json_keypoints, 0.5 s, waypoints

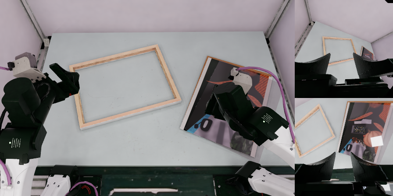R 230 -202 208, 78 0 -62, -17 -96 -22, 52. L 253 281 345, 97 -5 -23, 5 -91 40, 83. Camera -163 20 942, 50 2 -87, 0 -100 -2
{"right": {"points": [135.9, -201.6, 282.0, 236.2, -166.9, 215.5, 223.8, -236.2, 199.8]}, "left": {"points": [136.1, 286.6, 372.9, 255.2, 233.8, 365.4, 250.0, 327.6, 324.3]}}

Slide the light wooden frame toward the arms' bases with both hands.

{"right": {"points": [180.7, -155.0, 257.7, 261.9, -137.5, 167.3, 246.9, -186.2, 159.1]}}
